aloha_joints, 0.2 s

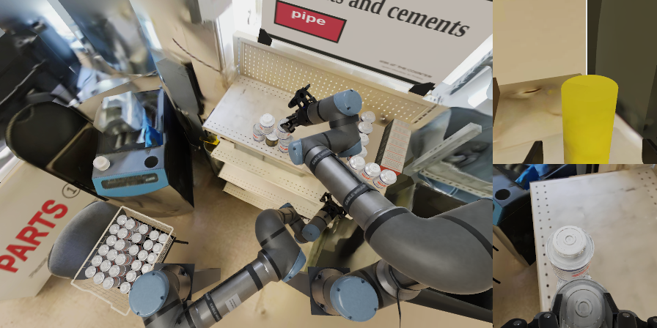R joints -71 -103 -109 -28 109 -30, 620 -137 198, 33 46 -82, 81 -59 -1, 41. L joints -146 -188 -54 43 101 -4, 426 -481 -226, 67 -67 -31, -71 -71 0, 88. Camera 87 -2 979, 40 3 -91, 2 -100 -2
[-2.553, -3.273, -0.946, 0.755, 1.755, -0.068, 1.00, -1.237, -1.803, -1.902, -0.494, 1.909, -0.520, 0.47]

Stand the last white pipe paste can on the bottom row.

[-2.548, -3.319, -0.831, 0.684, 1.750, -0.068, 1.00, -1.228, -1.815, -1.901, -0.477, 1.902, -0.511, 0.02]
